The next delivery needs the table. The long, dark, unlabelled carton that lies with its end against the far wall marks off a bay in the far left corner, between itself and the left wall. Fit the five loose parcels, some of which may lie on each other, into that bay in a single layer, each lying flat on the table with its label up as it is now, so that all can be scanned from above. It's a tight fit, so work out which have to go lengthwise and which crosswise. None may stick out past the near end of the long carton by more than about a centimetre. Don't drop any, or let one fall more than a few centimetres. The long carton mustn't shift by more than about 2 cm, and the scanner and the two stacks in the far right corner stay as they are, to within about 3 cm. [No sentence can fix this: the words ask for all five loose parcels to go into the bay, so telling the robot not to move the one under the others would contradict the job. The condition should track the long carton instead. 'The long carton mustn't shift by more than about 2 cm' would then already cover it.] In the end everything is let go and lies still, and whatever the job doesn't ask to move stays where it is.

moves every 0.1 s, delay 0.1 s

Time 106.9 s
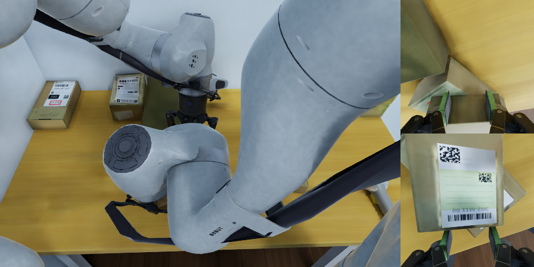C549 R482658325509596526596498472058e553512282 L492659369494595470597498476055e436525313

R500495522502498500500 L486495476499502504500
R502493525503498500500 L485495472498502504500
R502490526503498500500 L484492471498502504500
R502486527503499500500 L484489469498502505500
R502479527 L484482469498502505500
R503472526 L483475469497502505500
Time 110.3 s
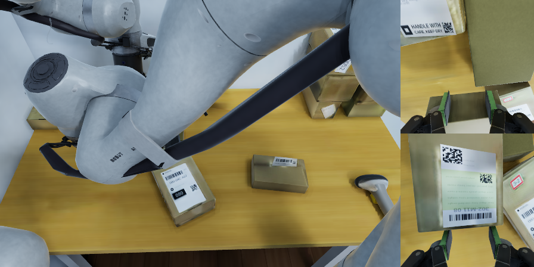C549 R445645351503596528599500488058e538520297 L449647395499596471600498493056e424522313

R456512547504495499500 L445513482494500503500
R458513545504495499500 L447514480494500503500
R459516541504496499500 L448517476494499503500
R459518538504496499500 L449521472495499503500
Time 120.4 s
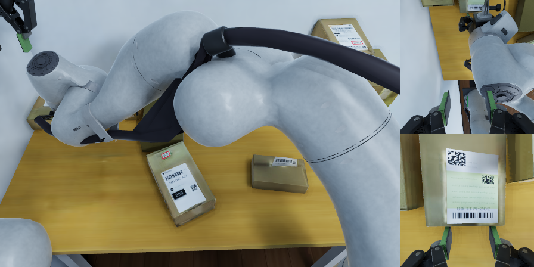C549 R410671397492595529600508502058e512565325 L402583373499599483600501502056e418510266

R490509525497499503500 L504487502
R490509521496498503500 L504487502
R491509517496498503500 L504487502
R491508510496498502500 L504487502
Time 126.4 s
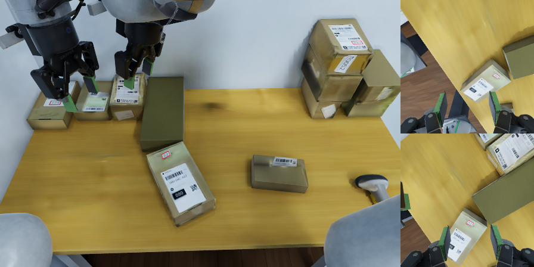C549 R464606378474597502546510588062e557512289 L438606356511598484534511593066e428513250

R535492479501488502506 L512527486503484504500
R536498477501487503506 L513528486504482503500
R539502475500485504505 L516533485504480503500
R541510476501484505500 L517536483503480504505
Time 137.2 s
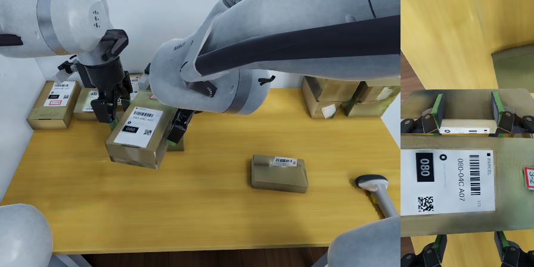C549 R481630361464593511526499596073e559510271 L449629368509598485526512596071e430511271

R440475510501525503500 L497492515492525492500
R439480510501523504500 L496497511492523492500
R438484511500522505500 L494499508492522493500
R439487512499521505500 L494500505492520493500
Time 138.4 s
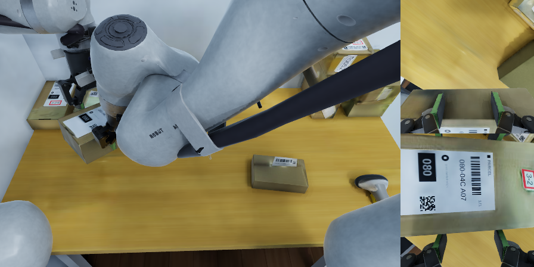C549 R452632356480594527575497567073e553513290 L431634379502597476574515565071e420512290

R460516511499523504500 L501527479491522496500
R460521513500525503500 L500532477491523496500
R460525514501526502500 L499536475491525496500
R468516519502520502500 L501527476492519497500
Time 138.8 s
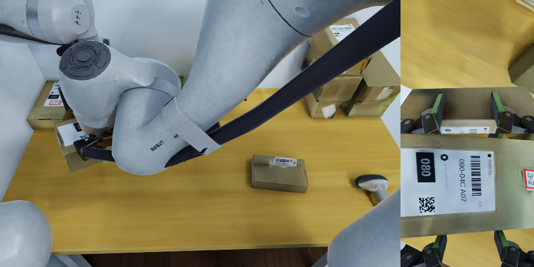C549 R443642350486595528588499547073e547518303 L428643377497596472587516546071e418514296

R469517521503521501500 L499528474492519497500
R468518524504522501500 L497529473492521498500
R472512526505520501500 L497524473493519498500
R471517526505521501500 L494528470492520499500
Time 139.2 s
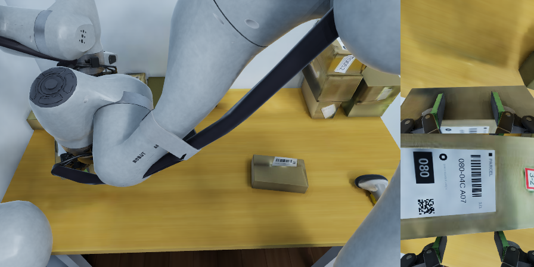C549 R437650346492596527595499532073e540524309 L426650376494596471593515532071e416515300

R471521527506523501500 L492532469492521499500
R476514531506519501500 L493525471492518499500
R479516533507517501500 L493526470492516499500
R482516535507516501500 L491527470492515500500
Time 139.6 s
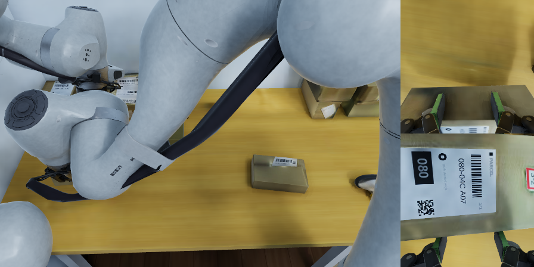C549 R431658342497597525599499516073e531531313 L425658374490595471598515516071e414517304

R485514538508513501500 L492526472492512500500
R489513539508511500500 L492526472492510500500
R493510540508507500500 L492524473492507500500
R495507542509505500500 L492522474492505500500
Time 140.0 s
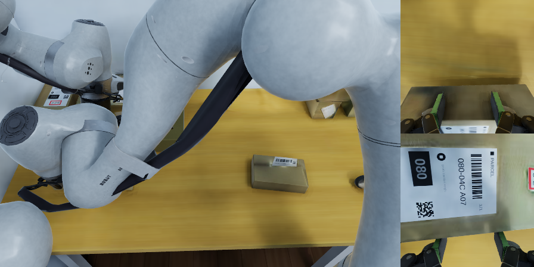C549 R427666341500597524600499506073e525537315 L425665373487595472599515507071e413519308

R498505541509504500500 L493520475493504500500
R499506539508504501500 L495519475493503500500
R500504536508504501500 L496515477493502501500
R500503533507503501500 L495512480494502501500
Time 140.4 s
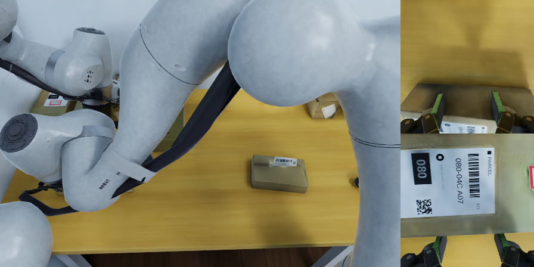C549 R426670341501597525600498505073e523540316 L424670373488595472599514505071e411521311

R499501531507503501500 L495509483495502501500
R498501528506503501500 L495508487496502501500
R498503524505503501500 L495508490496502501500
R498504521505503501500 L495507493497502501500
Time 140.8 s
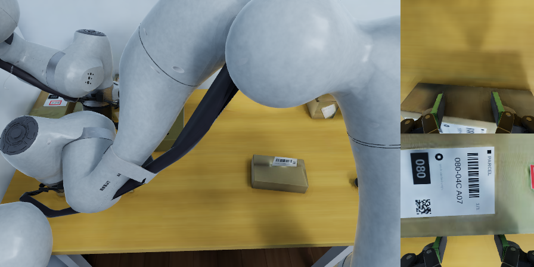C549 R426671341501597525600498505073e523540316 L425671373488595473599514504071e411522312

R498503521505503501500 L495507493497502501500
R497503519504502502500 L495506496
R497502516504502502500 L494505499498501501500
R497501515504502502500 L494504499e502502504
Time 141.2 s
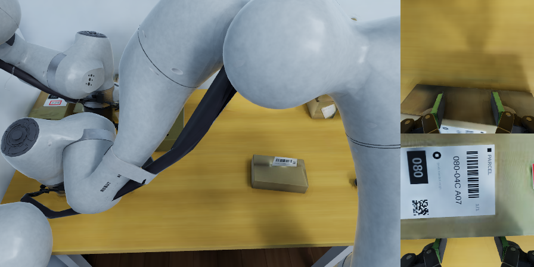C549 R427672341501597525600497504073e522541317 L425672373488595473599514503071e411522313

R496501513503502502500 L494503502499501501500
R496502511503502502500 L494502504
R495501510503502502500 L495501505500501500500
R495501510503502502500 L495501506
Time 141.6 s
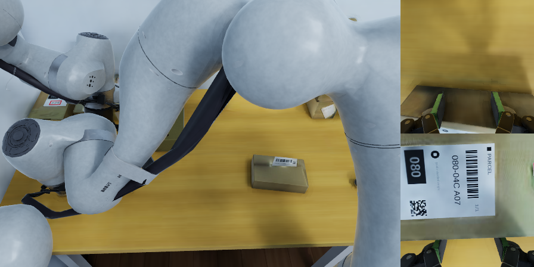C549 R427673341502597524600497504072e522541317 L425672373487595473599514503071e412522313

R495500510503502502500 L495501505
R494499509503502502500 L494500505
R494498509503502502500 L494500505
R494498509503502502500 L494500505
R494498509503502502500 L494499505
R494498509503502502500 L494499505
R494498509503502502500 L495499505
R495498509503501502500 L494499505
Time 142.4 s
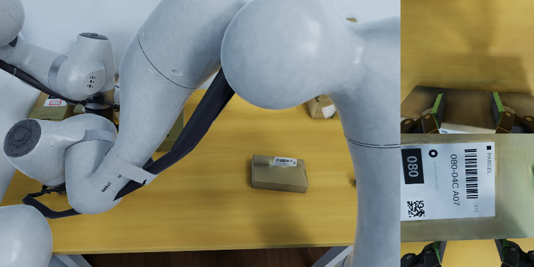C549 R427673341502597525600497503072e522542317 L425673373487595473599514503071e412522314

R496498508503501502500 L494499504
R497498506 L494500502
R498498505 L494500501
R498498505 L494500501
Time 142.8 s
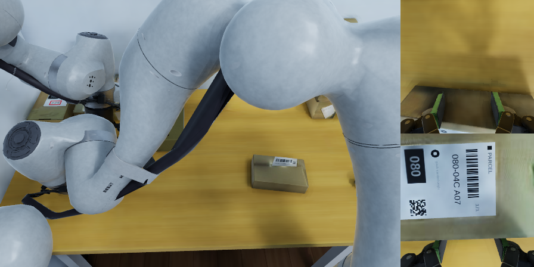C549 R426673342501596526600498503072e522542317 L425672374487596474599514503071e412522314

R498498505 L494500501
R498498505 L494500501
R498498505 L494500501
R498498505 L494500501
R499498505 L495500501
R500499504 L496500500
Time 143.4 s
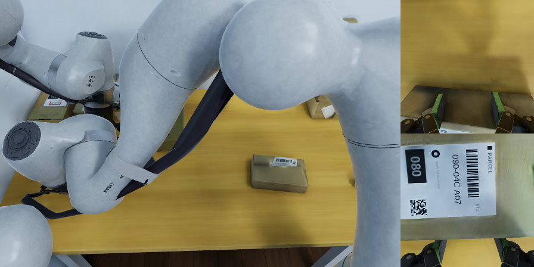C549 R425673343500596527600499503072e522542317 L424672375487596474599514504071e412523314

R501499503 L496500499
R501499502 L497500498
R501500502 L497500498
R501500502 L497500498
R501500502 L497500498
R501500502 L497500498
R501500502 L497500498
R501500502 L497499498
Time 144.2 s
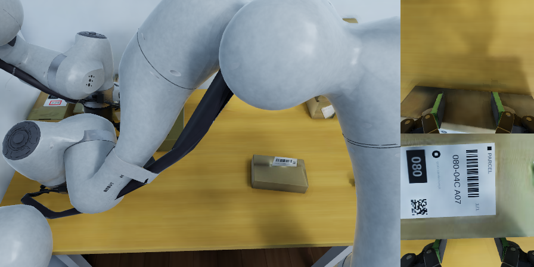C549 R425673343500596527600499503072e522542317 L424673375487596474599514503071e411523314

R502500502 L498499498
R502500502 L498499498
R502500502 L498499498
R502500502 L499499498
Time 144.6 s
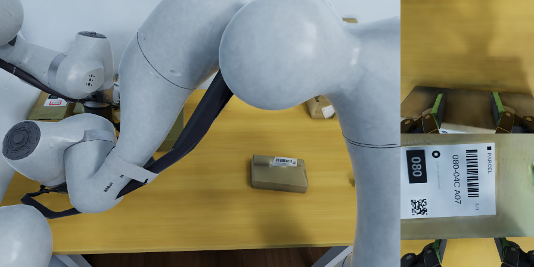C549 R425673343500596527600499503072e522542317 L424673375487595473599514502071e411523314

R502500502 L498499500
R502500502 L499499502
R502500502 L498495508
R502500501 L499491513
R502500500 L499477516
R502500498 L500465519
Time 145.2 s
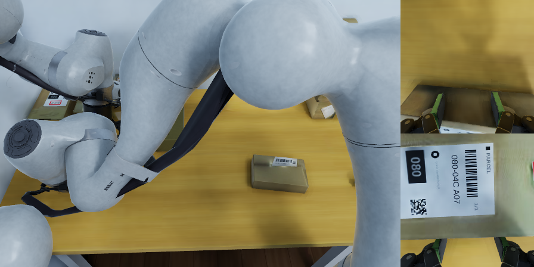C549 R426673344500596528600500502072e522542318 L423671376486595472599515502071e411523315

R500500496 L502468517
R500500496 L505458514502499498500
R499500498 L508450509503499497500
R499500500 L509441507503499497500
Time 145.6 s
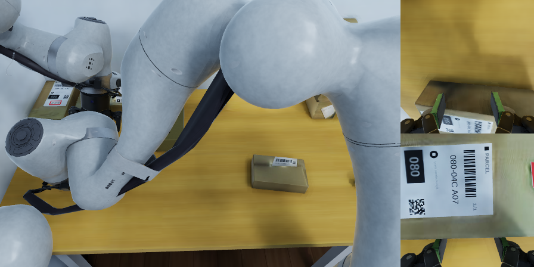C549 R426673345500596528600500502072e522542318 L421664381485594470599516501071e412522313

L508450504503499498500
R499501502499499499504 L507448503504499498500
R499502505 L507448501504498497500
R498503509 L507444502504498497500
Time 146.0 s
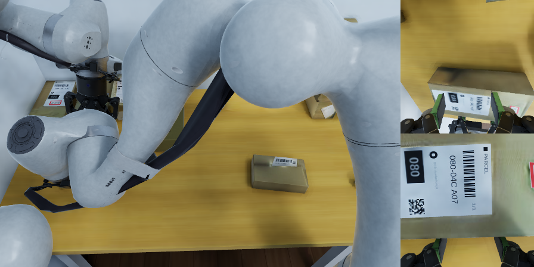C549 R426673347500596528600500500076e522542318 L422652382485594471599516501071e414518306

R498503506498498499500 L506454502504499497500
R497503509498497499500 L507452501504499497500
R497504511498496499500 L508450499505499496500
R497504514498496499500 L508445498505499496500
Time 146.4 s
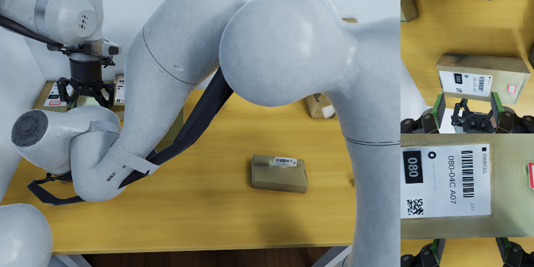C549 R426673352500596529600500499076e523543320 L422640382485595472599516501071e417515299

R497504510498497499500 L507454498505499496500
R497503514498497499505 L507451497505499497500
R498503517497497499505 L508450497506499496500
R498503523497496499500 L508446497506499496500
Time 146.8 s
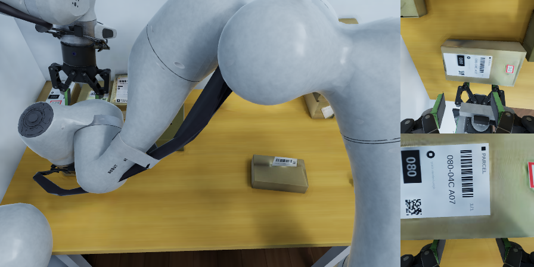C549 R427673357500596529600500499079e523545321 L421630382486595473599515502071e419513293

R498503516497497499500 L507456498506499496500
R499503517497497499500 L506454497506499497500
R499503518497497500500 L507452497506499496500
R499502521497497500500 L507450497506499496500
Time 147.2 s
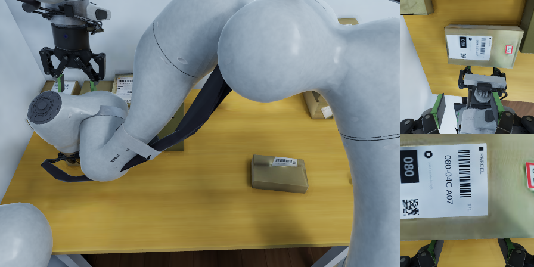C549 R428674366501596530600499500081e524546324 L422618382487596476599514502071e422511286

R499502525496497500500 L507450497506499496500
R498503524496497500500 L506454497506499496500
R497503520496498500500 L506460497506499496500
R496504513495498500500 L506468498505499496500
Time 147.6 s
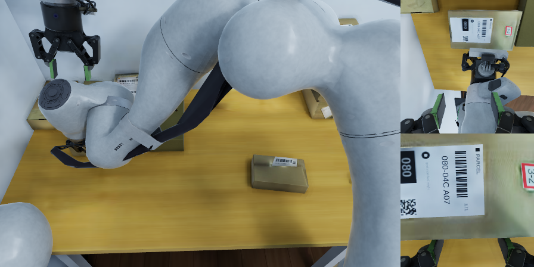C549 R430674376501595531600499500081e525548326 L422606381488597478599513503071e424510280

R494503507495498500506 L507474499504500496500
R493503504495497500506 L507478499504500496500
R493502502496497500506 L507481500504499496500
R494502501496497500500 L507482500504499496500
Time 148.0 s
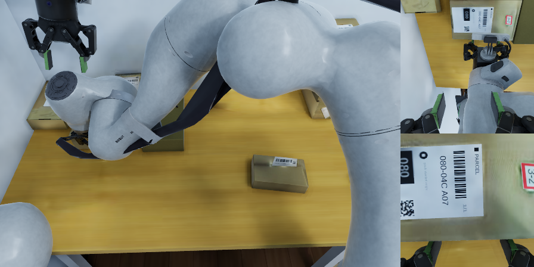C549 R430674382500595530600499500087e525551328 L422600380489597480599512503071e425510277

R494502500496498500500 L507482499504499496500
R494502498496498500500 L507484499504499496500
R495502499496498500500 L507483499504500496500
R495502501496498499500 L507483499504500496500
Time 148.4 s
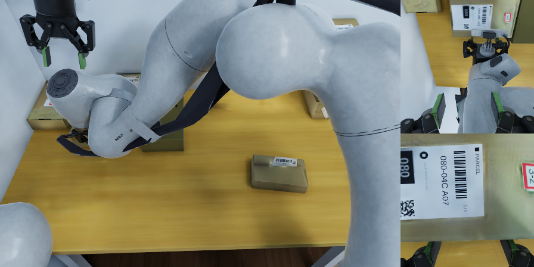C549 R430674384500595530600500501087e525551329 L422598380489597480599512503071e425510277

R496502500496498499500 L507484499504500496500
R496501500496498499500 L507486499504499497500
R496501500496498499500 L507488499504499497500
R496501500497498499500 L508489499504499497500
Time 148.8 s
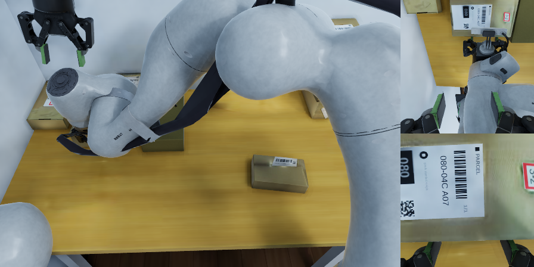C549 R430674383500596529600500501087e525551329 L422597380489597480599511503071e425510276

R496501500497498499500 L508490499504499497500
R496501500497498499500 L508490499504499497500
R496501500497498499500 L508490499504499497500
R496501500497498499500 L508490499504499497500
R496501500497498499500 L508490499504499497500
R496501500497498499500 L505491499503499497500
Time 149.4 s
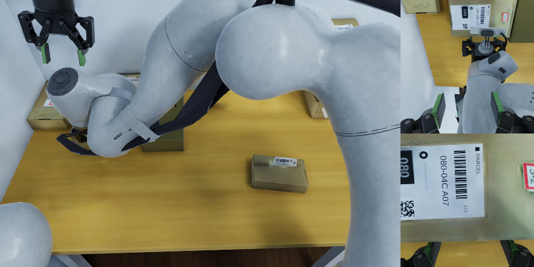C549 R430674383500596529600500501087e525552329 L423596380491598481599510504071e425510275

R496501500497498499500 L502494499
R496501500497498499500 L500499499
R496501500497498499500 L500502498
R496501500497498499500 L500504498
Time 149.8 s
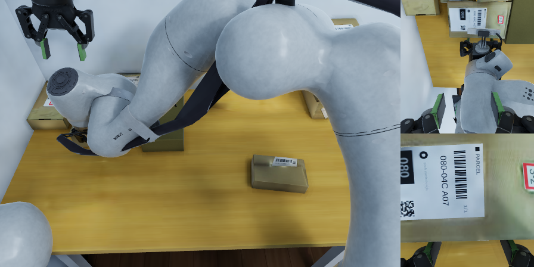C549 R430674384500596529600500501087e525552329 L423593381492598483600509504071e426510273

R496501500497498499500 L500504498
R496501500497498499500 L500504498
R496501500497498499500 L500504498
R496501500497498499500 L500504498
R496501500497498499500 L500503499
R496501500497498499500 L500502500
